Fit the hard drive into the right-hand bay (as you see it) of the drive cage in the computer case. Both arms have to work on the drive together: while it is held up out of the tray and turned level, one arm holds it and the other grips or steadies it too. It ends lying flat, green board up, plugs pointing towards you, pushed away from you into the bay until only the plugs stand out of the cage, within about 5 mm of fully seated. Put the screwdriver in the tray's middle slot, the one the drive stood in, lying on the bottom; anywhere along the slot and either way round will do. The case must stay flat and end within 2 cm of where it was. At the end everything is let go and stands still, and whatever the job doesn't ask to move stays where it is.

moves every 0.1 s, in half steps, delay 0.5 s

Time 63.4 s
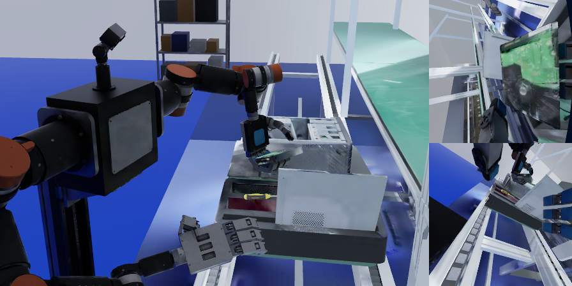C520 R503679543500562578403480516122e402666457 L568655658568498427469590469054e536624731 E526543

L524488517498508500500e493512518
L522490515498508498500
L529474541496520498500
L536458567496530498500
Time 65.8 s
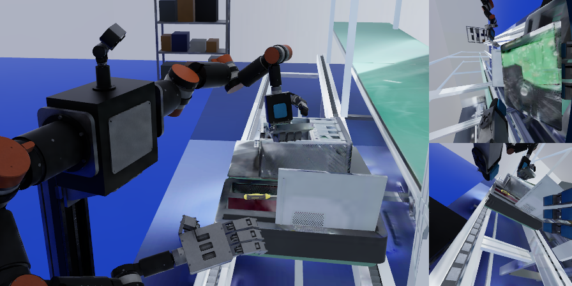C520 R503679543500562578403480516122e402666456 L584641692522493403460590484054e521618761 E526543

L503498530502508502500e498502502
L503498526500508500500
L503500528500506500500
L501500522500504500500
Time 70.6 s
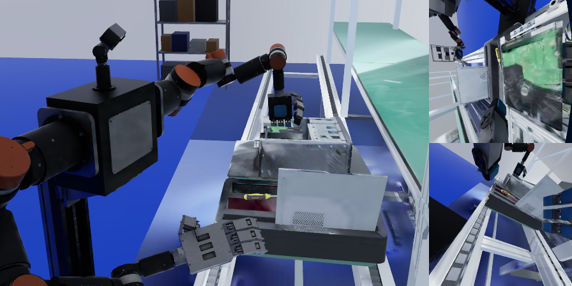C520 R503679543500562578403480516122e402666456 L583661728498530405459587528055e513615768 E526543

L500504500
hold
hold
hold
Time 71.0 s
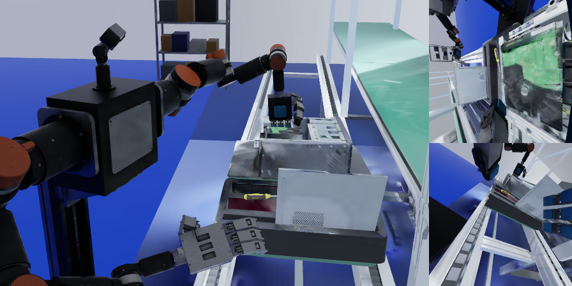C520 R503679543500562578403480516122e402666456 L583662728498533405459586530055e513615768 E526543

hold
L496506500502498498500
L492510498
L490512498504498500500
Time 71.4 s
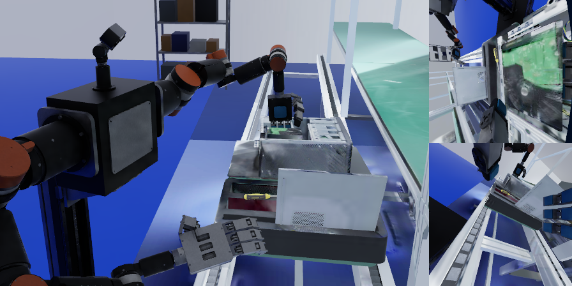C520 R503679543500562578403480516122e402666456 L583663728499533406460586531055e513615768 E526543

L492510498
L494510498
L494510498502498500500
L494506500
L494504498
L496504496
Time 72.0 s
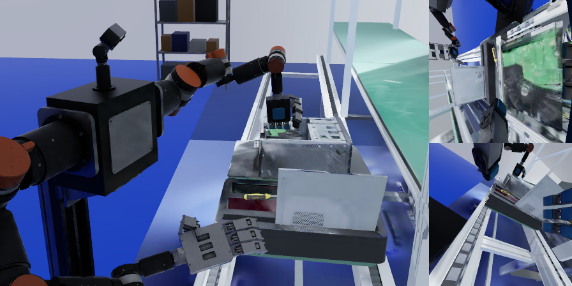C520 R503679543500562578403480516122e402666456 L581665727500535406460586532055e512615769 E526543

L496504498500498500500
L496504498
L496504498
L496504498
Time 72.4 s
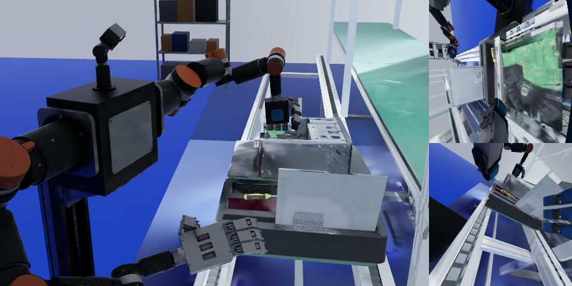C520 R503679543500562578403480516122e402666456 L580666727501535407459586532055e511614770 E526543

L496502498
L496502498
L496502498500498500500
L496502498
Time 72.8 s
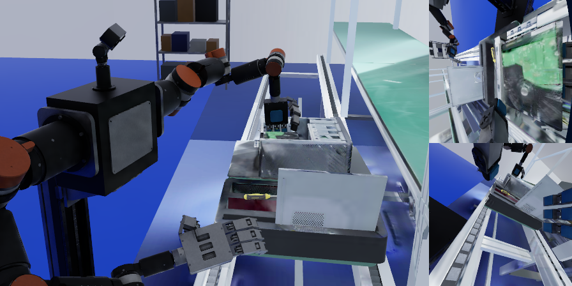C520 R503679543500562578403480516122e402666456 L579667726502535407459586531055e510614770 E526543

L496504498
L498504498
L498502498
L496502498
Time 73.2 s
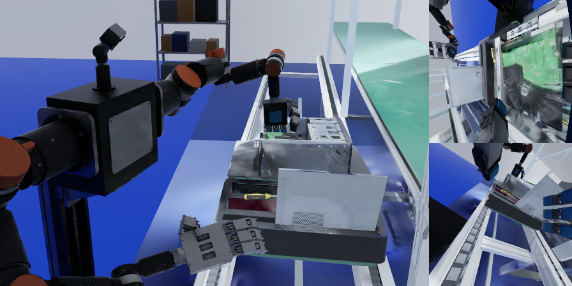C520 R503679543500562578403480516122e402666456 L579668726503535407459586531055e510614770 E526543

L496502498
L498502498
hold
hold
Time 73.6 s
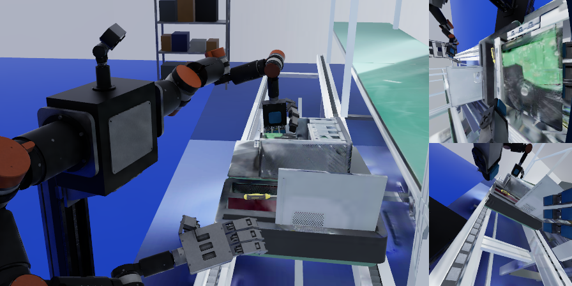C520 R503679543500562578403480516122e402666456 L578668725503535407459586531055e510613771 E526543

hold
hold
L498500500
L496500500
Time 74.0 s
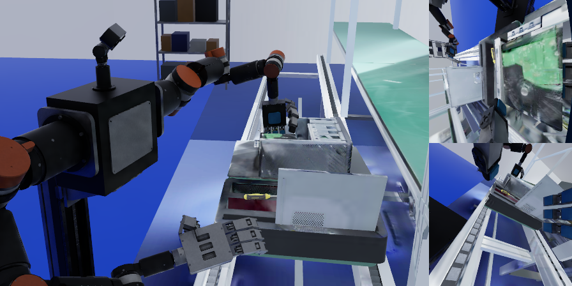C520 R503679543500562578403480516122e402666456 L578669725503535407459586531054e509613771 E526543

L494500502500498500500
L494500502
L496500502
L496500500
L496500500
L496500500
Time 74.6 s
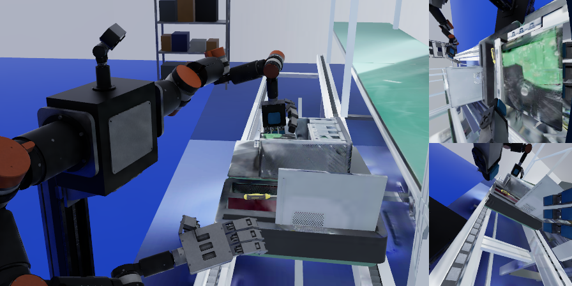C520 R503679543500562578403480516122e402666456 L577669725504535407459586531054e509613771 E526543

L496500500
L494500502
L494500502
L494500502
